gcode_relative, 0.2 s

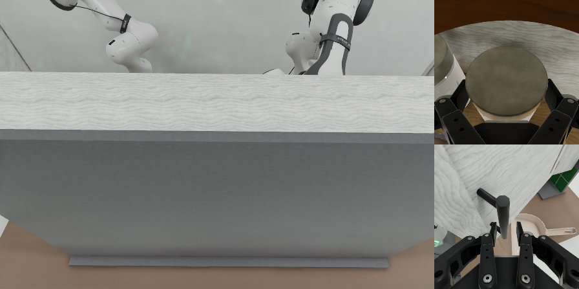R 377 -700 363, 27 71 -65, 94 -35 0, 36. L 777 181 269, 82 23 -52, 26 -96 -1, 88. Camera 1055 -30 879, -60 0 -80, -1 100 1

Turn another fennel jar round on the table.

T1 G91 G1 X-15.5 Y-18.3 Z13.1 A0.6 B-0.3 C0.0 S36.2
T2 G91 G1 X-7.6 Y-0.5 Z4.8
